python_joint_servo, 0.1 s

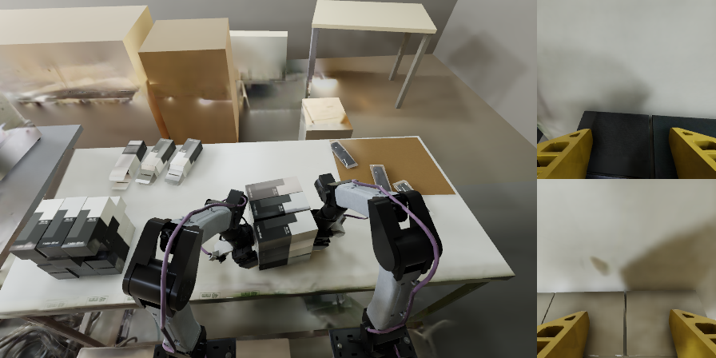R joints 10 107 65 -47 -23 91, 307 -112 36, -5 39 -92, -99 -15 -1, 60. L joints -19 100 57 -42 21 -119, 267 73 36, -5 -36 -93, 99 13 -11, 60. Camera -95 42 810, 65 -4 -76, -7 -100 -1
right.servo_j([0.170, 1.864, 1.133, -0.826, -0.404, 1.587])
right.gripper.move(0.060)
left.servo_j([-0.340, 1.749, 0.993, -0.738, 0.363, -2.076])
left.gripper.move(0.060)

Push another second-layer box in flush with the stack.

right.servo_j([0.068, 1.857, 1.181, -0.933, -0.394, 1.484])
left.servo_j([-0.229, 1.718, 1.005, -0.814, 0.369, -1.982])
